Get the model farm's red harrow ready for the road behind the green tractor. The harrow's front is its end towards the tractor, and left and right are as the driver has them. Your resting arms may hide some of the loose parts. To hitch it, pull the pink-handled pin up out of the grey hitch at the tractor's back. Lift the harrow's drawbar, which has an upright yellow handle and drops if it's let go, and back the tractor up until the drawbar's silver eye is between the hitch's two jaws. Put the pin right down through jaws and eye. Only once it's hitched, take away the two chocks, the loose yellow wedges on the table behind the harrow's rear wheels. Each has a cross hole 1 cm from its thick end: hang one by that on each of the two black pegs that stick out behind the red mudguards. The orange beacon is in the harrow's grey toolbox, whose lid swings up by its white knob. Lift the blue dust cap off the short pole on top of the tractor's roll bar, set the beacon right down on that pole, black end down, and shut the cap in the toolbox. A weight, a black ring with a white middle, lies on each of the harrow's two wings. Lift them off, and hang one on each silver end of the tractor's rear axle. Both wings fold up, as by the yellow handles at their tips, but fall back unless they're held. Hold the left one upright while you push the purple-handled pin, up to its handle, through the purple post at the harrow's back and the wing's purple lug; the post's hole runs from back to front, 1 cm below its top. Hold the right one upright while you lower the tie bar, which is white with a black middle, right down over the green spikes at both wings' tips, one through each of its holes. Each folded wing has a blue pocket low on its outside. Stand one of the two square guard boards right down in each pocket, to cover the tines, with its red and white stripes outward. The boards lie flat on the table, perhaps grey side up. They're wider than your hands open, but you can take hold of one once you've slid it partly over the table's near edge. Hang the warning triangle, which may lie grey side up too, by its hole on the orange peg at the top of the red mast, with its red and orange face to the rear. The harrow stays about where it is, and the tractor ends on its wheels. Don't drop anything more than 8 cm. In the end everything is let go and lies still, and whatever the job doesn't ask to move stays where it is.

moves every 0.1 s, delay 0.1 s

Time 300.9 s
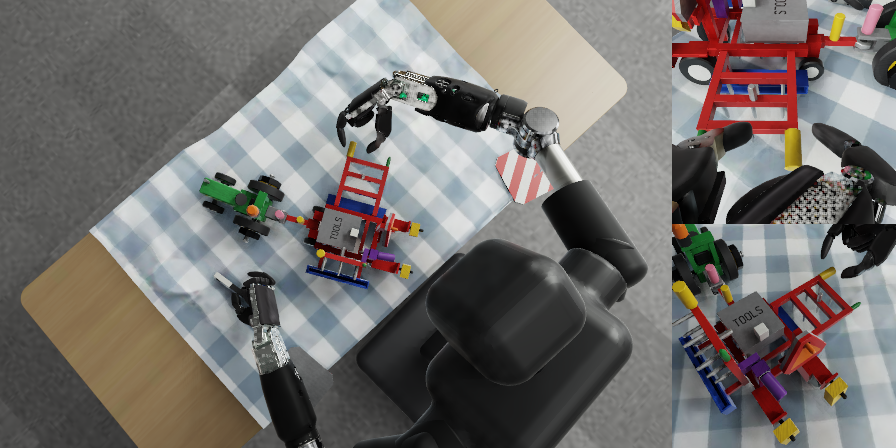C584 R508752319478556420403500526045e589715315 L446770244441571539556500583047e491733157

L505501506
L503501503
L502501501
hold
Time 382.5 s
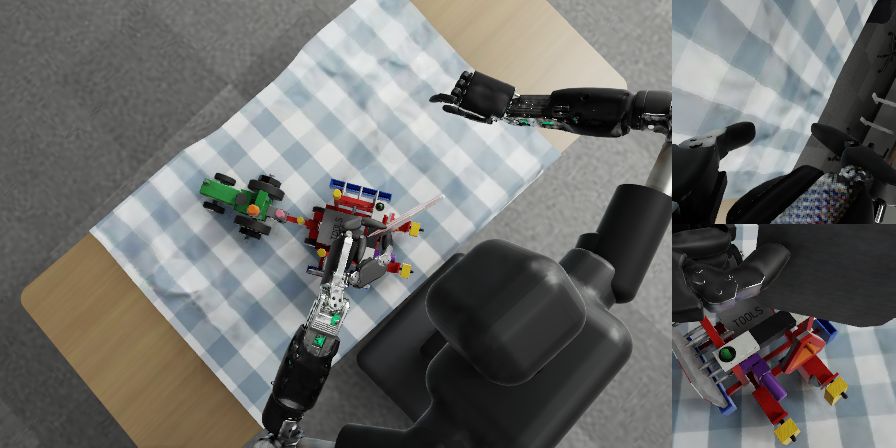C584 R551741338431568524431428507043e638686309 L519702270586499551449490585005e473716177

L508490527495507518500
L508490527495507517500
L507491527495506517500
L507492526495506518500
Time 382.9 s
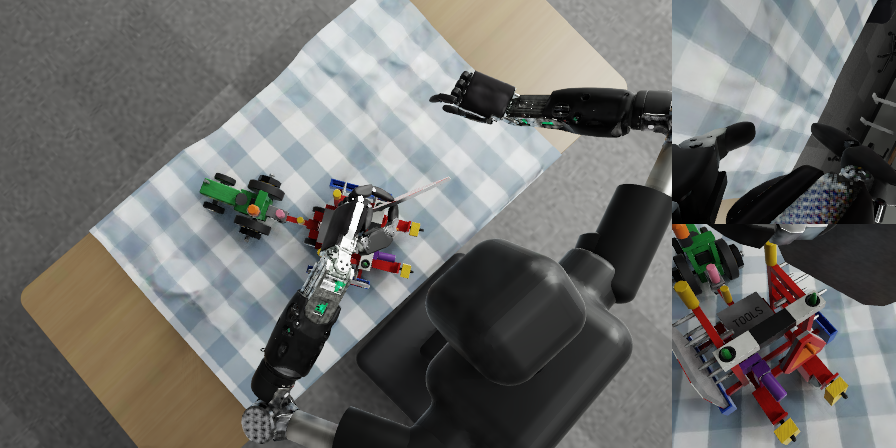C584 R551741338431568524431428507043e638686309 L521699281587525542460487591005e470706193

L506492525495506519500e501457534
L506492525495506518500e505454532
L505493524495506518500
L505496523495506519500
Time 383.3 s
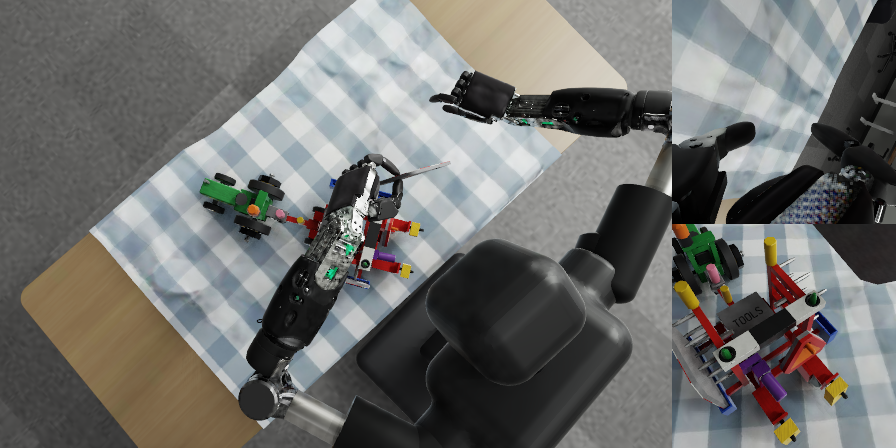C584 R551741338431568524431428507043e638686309 L523698291580551531472486595005e471690207

L504498521495507519500
L503499520496507518500
L502502517496507518500
L501505515496508518500
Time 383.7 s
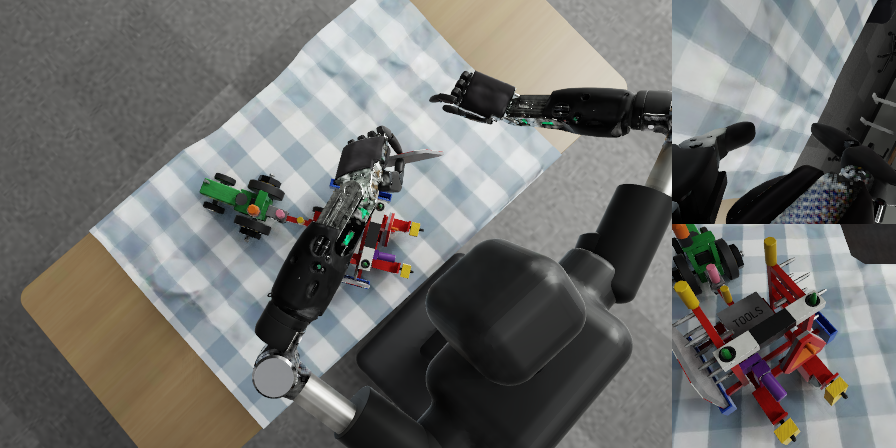C584 R551741338431568524431428507043e638686309 L524698300566572519484488598005e477678217

L499509511497508518500
L497513507497509517500
L492521499497510516500
L489528493498510516500e503491500
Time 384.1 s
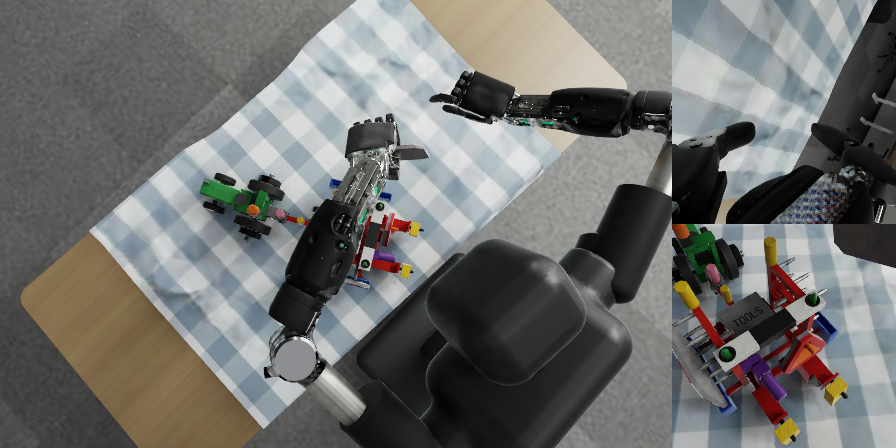C584 R551741338431568524431428507043e638686309 L522705303545589507502492600005e482671223

L492519493499507510500e501492498
L491517491500506507500
L489522488500507508500
L488526487499507508500
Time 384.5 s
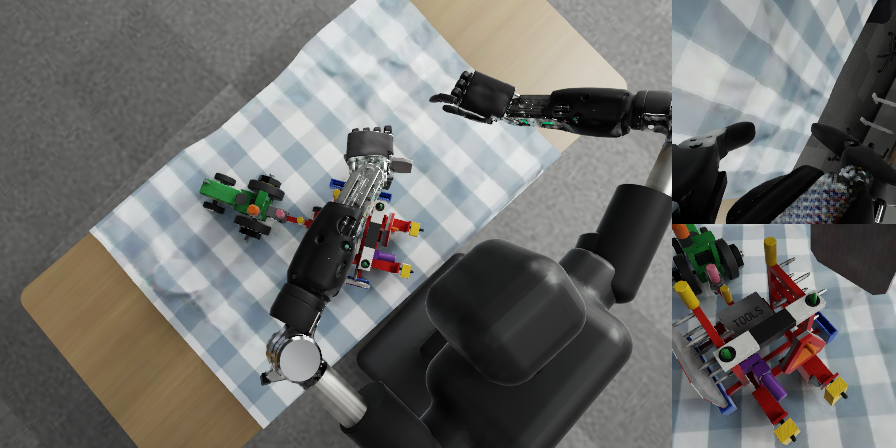C584 R551741338431568524431428507043e638686309 L519713300534594502512493599005e482670222

L491519490499505505500
L493516492499504504500
L495514494499503503500
L496512495499502502500
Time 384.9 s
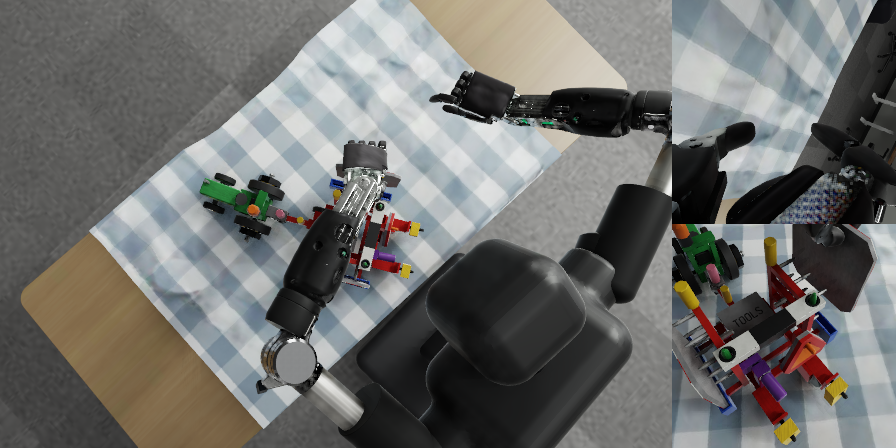C584 R551741338431568524431428507043e638686309 L516721296527596499520496598005e480671221

L496510496500502502500
L497508497
L497507497500501502500
L497506497
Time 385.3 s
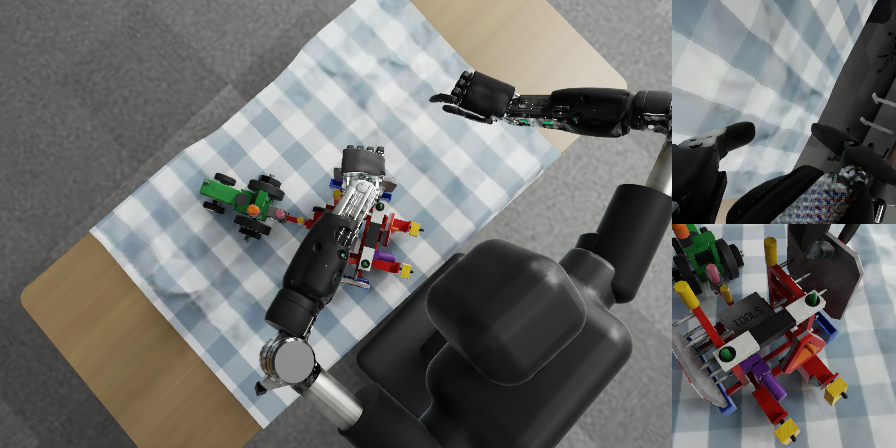C584 R551741338431568524431428507043e638686309 L515725295524597498522496597005e480672220

L497506498500501501500
L497506498500502501500
L498505498
L499502498
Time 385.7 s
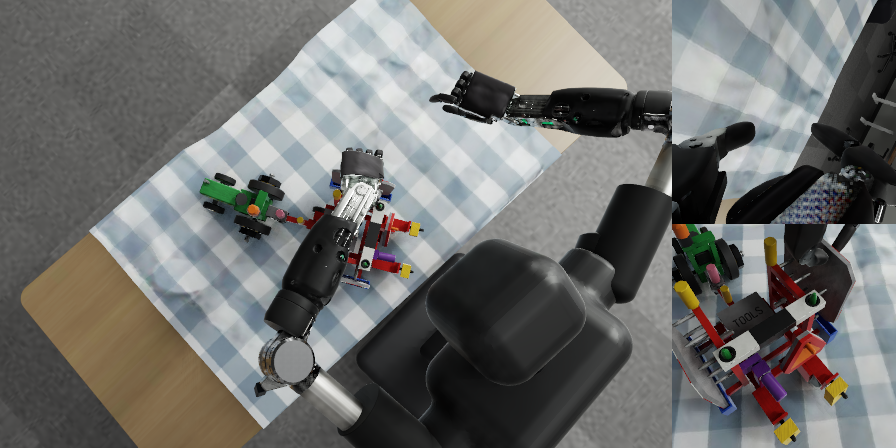C584 R551741338431568524431428507043e638686309 L514727294522597498524497597005e480673220

hold
hold
hold
L499506500
L499512500500500501500
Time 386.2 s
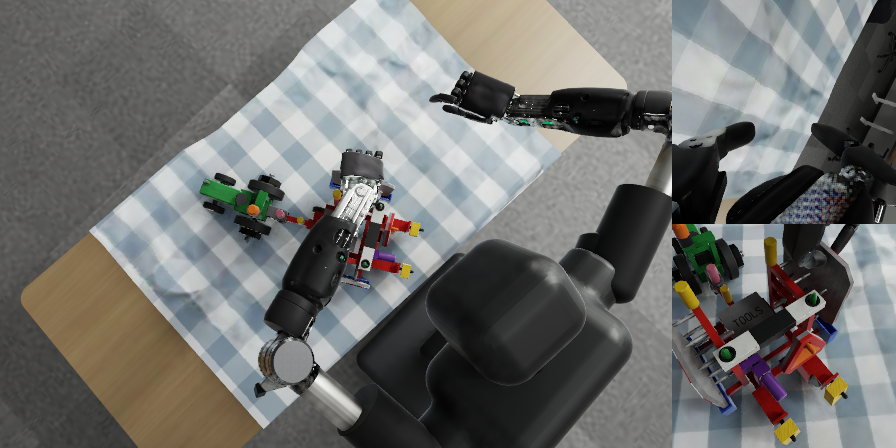C584 R551741338431568524431428507043e638686309 L514727294522597498524497597005e479673220

L500514500
L501511500
L501509500
L500506500
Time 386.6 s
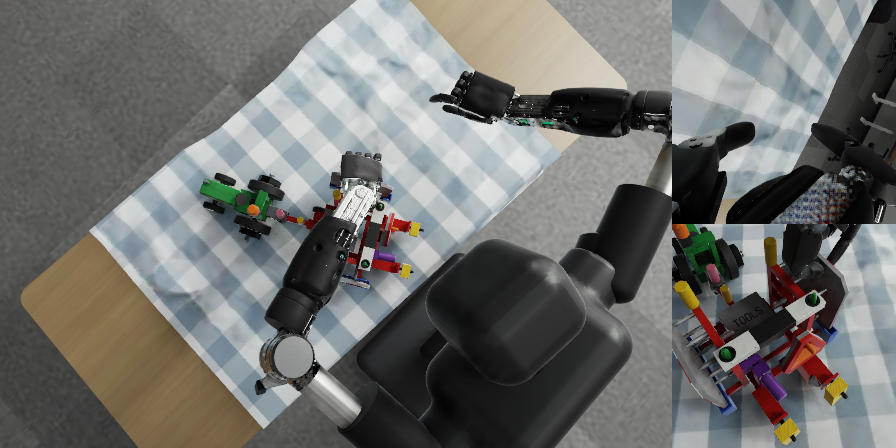C584 R551741338431568524431428507043e638686309 L514732294522598498524497597005e479675221

L500505500
L500506500
L500507500
L499508500
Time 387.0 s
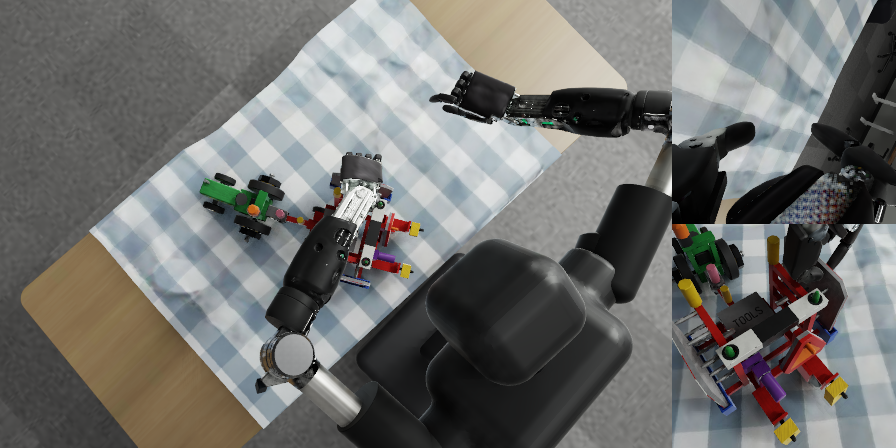C584 R551741338431568524431428507043e638686309 L514734294522598498525496597005e480676221

L498508499
L497507499
L496506499
L496505499
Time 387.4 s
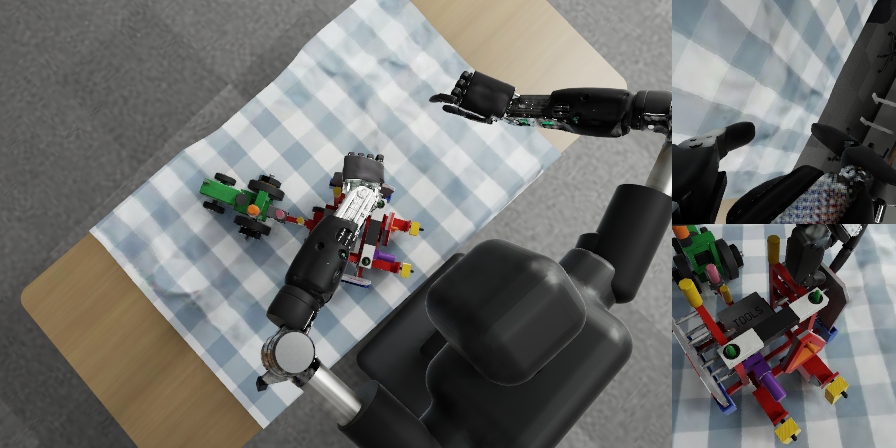C584 R551741338431568524431428507043e638686309 L515735294523597498525496597005e480677222

L495504499
L495504499
L495504499
L495504499
L495504499
L495504499
L495504499
L495504498
L495504498
L495504499
L495504499
L495504499499499501521
L495504499499499501521
L496504499499499501512
hold
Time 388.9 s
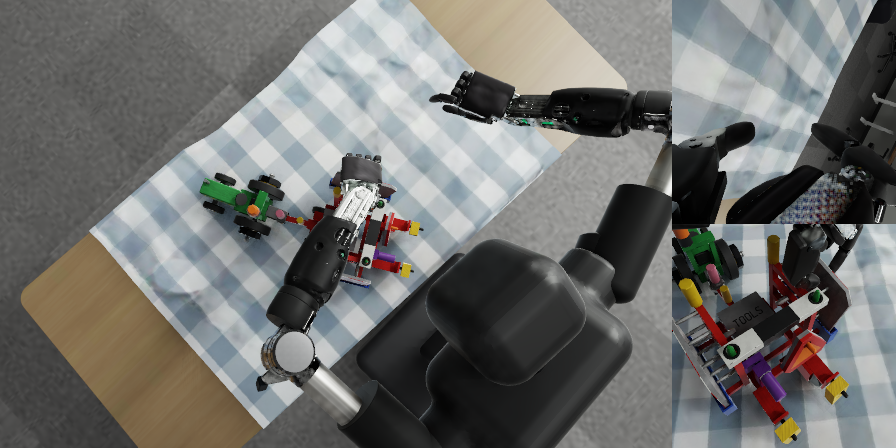C584 R551741338431568524431428507043e638686309 L514736294522598498525497597014e480677222

hold
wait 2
L500493501
L500486502
L495475500502501501500
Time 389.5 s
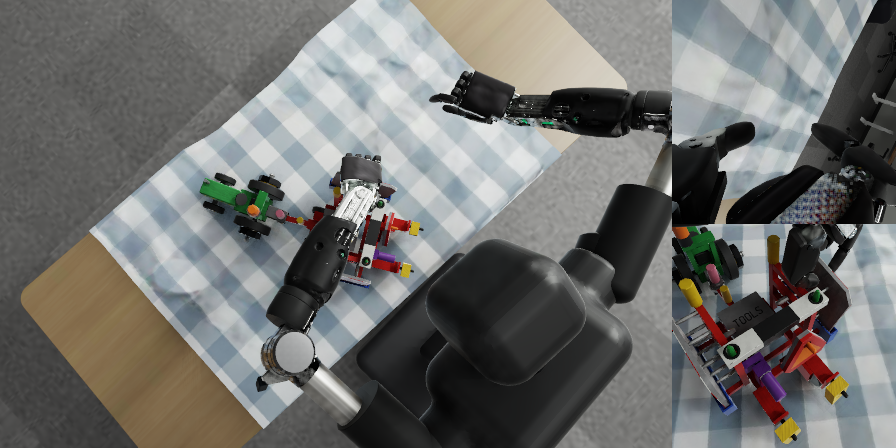C584 R551741338431568524431428507044e638686309 L514735294521598497524498597015e479676221

L491469496503502502500
L484472488506502504507
L480478481508503505507
L477481478508504505505
